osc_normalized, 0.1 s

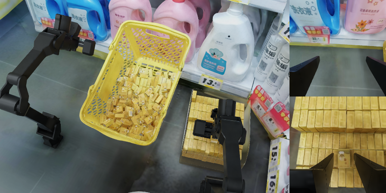R 219 -299 140, 47 10 -88, 17 -98 -2, 36. L 352 357 277, 76 1 -65, 2 -100 0, 86. Camera -406 -253 1064, 58 24 -78, 38 -92 0

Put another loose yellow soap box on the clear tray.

[-0.018, 0.072, 0.139, -0.047, -0.032, 0.114, 0.13, 0.000, 0.000, 0.000, 0.000, 0.000, 0.000, -1.00]
